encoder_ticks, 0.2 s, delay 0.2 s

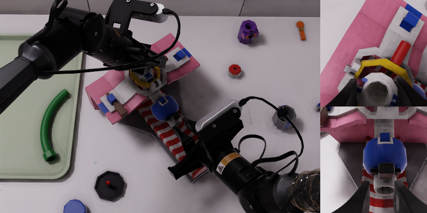R joints 47 104 -25 14 -46 -9, 287 -38 102, 70 55 -46, 63 -78 2, 21. L joints -28 110 -85 -13 44 -2, 400 52 167, 30 -34 -89, -35 -91 23, 34. Camera -28 -8 864, 43 2 -90, 2 -100 -1
2588,3236,1759,2205,1520,1950,21,1731,3302,1079,1901,2549,2026,34

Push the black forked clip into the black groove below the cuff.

2588,3236,1759,2204,1514,1950,21,1712,3294,1084,1949,2538,1986,23
